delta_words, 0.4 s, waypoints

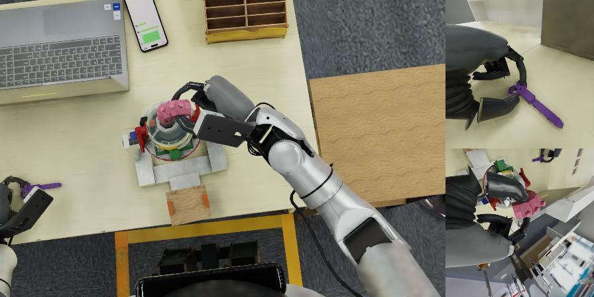R -79 909 259, -96 28 -10, -12 -5 99, 25, tips 67 96 114, 67 124 144, 46 91 76, 21 106 83, 1 113 79. L -458 1214 148, 34 87 36, 55 13 -83, 23, tips 59 -111 96, 57 -138 124, 32 -104 59, 13 -114 66, -8 -116 61. Camera 1233, 0 98 20, 100 0 0

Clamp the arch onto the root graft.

R right 0 tipaway 0 close 25t500500500i500500500m500500500 L right 1 down 4 near 5 tipnear 1 cw 1 tipright 1 open 23t502511513i501496501
